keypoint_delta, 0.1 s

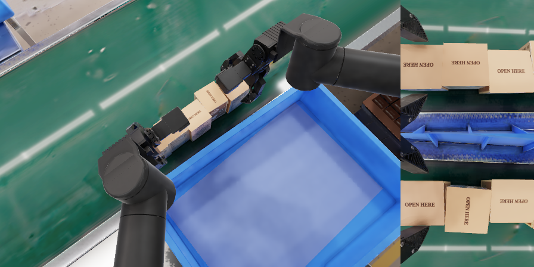R 95 753 381, -22 97 4, -61 -17 77, 86. L -137 752 203, -1 95 30, 59 25 -77, 86. Camera 844, 0 95 30, 100 0 0

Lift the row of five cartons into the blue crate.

R530501525500500498502501500 L472500478503501497496499503
